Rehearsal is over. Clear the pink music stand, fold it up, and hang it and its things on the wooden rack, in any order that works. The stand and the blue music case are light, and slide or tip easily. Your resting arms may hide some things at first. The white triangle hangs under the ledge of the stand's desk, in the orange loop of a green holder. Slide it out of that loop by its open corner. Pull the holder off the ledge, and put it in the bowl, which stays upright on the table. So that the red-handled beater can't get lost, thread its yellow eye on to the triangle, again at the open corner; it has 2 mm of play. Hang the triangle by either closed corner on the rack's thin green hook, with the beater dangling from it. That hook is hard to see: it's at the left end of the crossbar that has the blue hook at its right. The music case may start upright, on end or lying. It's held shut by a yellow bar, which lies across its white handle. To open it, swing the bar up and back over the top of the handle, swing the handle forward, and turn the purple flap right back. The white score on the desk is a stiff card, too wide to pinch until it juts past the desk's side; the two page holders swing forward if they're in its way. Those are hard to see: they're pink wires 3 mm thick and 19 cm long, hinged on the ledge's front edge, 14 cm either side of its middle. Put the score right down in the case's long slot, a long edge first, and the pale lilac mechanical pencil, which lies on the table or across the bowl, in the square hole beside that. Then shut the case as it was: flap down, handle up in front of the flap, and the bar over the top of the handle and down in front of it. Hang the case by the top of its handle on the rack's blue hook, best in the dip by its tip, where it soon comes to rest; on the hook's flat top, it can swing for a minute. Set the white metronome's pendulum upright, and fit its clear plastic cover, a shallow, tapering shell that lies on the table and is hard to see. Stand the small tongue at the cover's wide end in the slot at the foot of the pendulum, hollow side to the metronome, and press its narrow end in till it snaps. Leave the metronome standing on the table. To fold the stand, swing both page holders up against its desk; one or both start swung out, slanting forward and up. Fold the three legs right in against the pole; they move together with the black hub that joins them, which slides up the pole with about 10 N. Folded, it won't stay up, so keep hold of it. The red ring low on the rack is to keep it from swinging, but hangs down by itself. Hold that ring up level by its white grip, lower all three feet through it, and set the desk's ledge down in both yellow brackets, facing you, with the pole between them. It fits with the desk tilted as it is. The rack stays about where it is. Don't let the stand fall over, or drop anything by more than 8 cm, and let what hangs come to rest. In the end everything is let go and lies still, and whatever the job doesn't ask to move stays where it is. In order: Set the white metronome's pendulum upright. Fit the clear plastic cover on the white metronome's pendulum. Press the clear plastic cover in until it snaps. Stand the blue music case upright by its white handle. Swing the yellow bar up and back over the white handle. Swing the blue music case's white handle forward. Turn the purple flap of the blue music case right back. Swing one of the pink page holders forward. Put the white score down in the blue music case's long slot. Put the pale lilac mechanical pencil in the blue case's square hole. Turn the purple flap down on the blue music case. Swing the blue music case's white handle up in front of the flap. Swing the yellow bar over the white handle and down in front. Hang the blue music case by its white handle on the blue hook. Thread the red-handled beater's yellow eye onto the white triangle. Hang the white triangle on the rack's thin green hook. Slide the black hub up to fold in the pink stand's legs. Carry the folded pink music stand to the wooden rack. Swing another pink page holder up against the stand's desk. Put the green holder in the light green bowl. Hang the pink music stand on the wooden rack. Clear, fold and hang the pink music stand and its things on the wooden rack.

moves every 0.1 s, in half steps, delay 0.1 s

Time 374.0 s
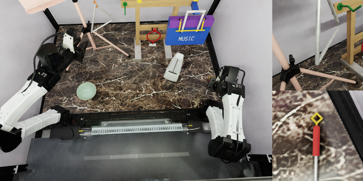C567 R610697340521587545591499459029 L436637376542515590588517456032

L499452494525496502500
L498458496520498499500
L498460496518498498500
L498462496517498496500
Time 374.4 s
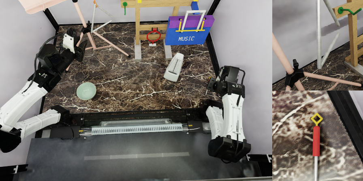C567 R610697340521587545591499459029 L436635375541512591588522458032

L500462496517498496500
L500464496515498495500
L499474497512500496500
L497486501507500497500
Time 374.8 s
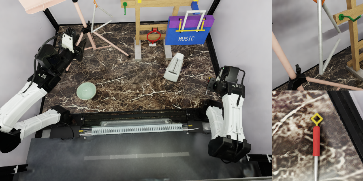C567 R610697340521587545591499459029 L436632375540506591588523459032

L499496502
hold
L502504501
L502506501
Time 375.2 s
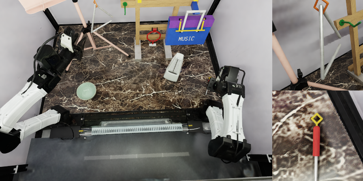C567 R610697340521587545591499459029 L436630375540503591589523460032

L502506501
L502506501
L499506502
L499506502
L499506502
L499504502
L500504500
L500504500
L500504500
L500504500
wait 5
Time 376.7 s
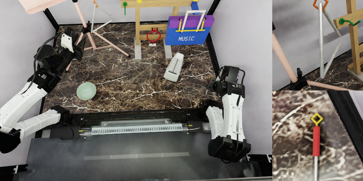C567 R610697340521587545591499459029 L436630375540504591589523460032

hold
R502516511 L510500521
R508532522 L521500542
R511550531 L530498560
R513562532 L533480567508500495500
R512556536503498499500 L531458563513500491500
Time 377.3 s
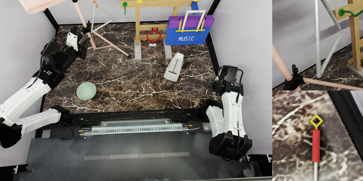C567 R611701343521587544591499458029 L440637381540511591588524459032

R513546539508498498500 L526436552519500489500
R510532535509496497500 L519426541520500487500
R509526530509496497500 L516434534519500489500
R509522527507496497500 L512444529516500489500
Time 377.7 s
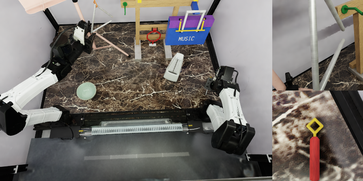C567 R612709347521587544591499458029 L444638389539511591588524459032

R508524522506498499500 L511448526515500491500
R505526518 L511448524514500493500
R503524514 L510448521513502491500
R501520513 L509448520513502491500
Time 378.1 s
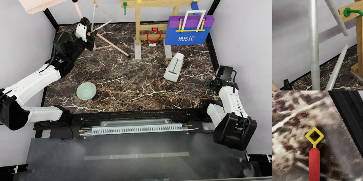C567 R614712350521587545591499458029 L446638393539510591588524460032

R502520511 L507450519513502491500
R502522508 L508454517513500491500
R501520506 L507454514512502493500
R501514503 L506454509513500491500
